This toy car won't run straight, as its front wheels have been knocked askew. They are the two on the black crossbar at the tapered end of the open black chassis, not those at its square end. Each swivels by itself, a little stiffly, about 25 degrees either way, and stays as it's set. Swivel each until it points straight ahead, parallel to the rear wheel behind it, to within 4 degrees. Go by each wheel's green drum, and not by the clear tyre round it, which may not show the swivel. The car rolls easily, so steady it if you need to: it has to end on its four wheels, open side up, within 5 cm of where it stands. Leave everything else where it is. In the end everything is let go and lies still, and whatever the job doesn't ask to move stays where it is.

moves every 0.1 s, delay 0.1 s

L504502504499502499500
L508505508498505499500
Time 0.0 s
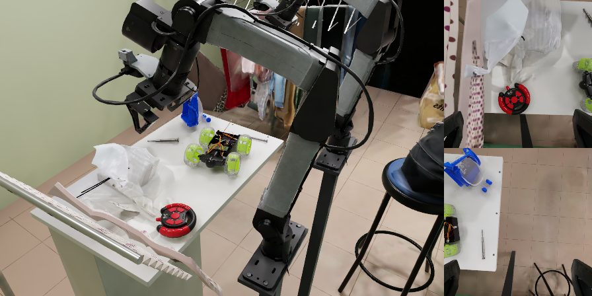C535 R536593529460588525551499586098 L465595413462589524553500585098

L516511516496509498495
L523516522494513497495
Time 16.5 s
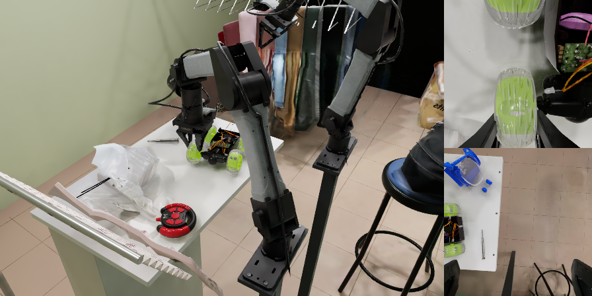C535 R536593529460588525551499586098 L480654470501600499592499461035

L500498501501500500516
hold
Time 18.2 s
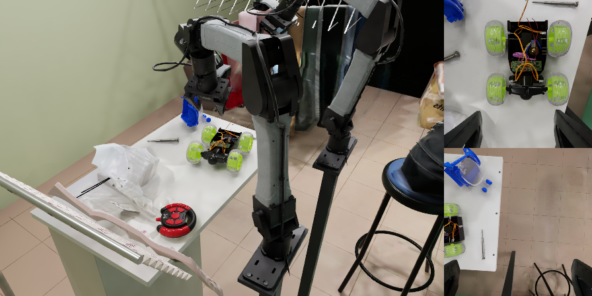C535 R536593529460588525551499586098 L492622470508595531593504462065

L511501499499502496500
L511502499499502496500
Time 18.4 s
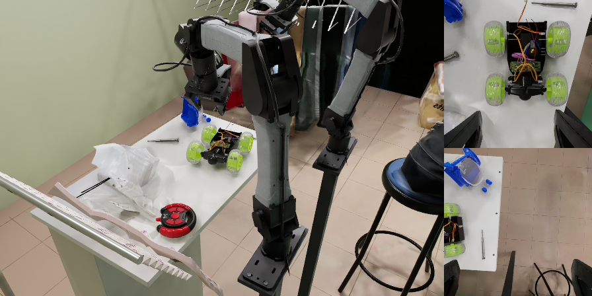C535 R536593529460588525551499586098 L493622470509595531593504463065

L510502499499502496500
L509501499499501497500
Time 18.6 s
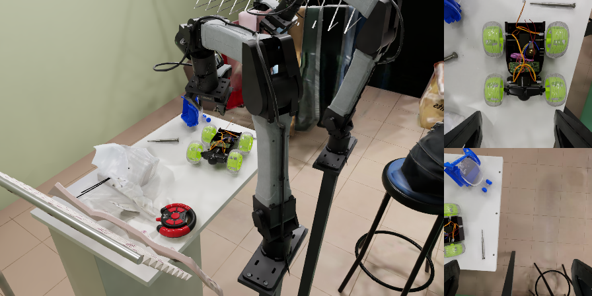C535 R536593529460588525551499586098 L493622470510595530592503462065

L506501499
L503501500
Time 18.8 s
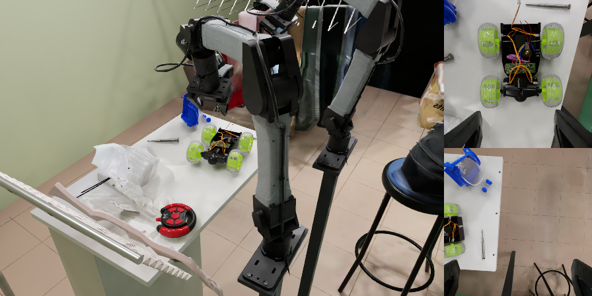C535 R536593529460588525551499586098 L495622470511595530592501461065

hold
hold
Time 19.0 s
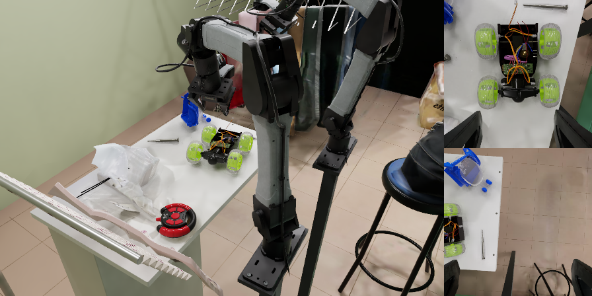C535 R536593529460588525551499586098 L495622470512595530592500461065

hold
hold
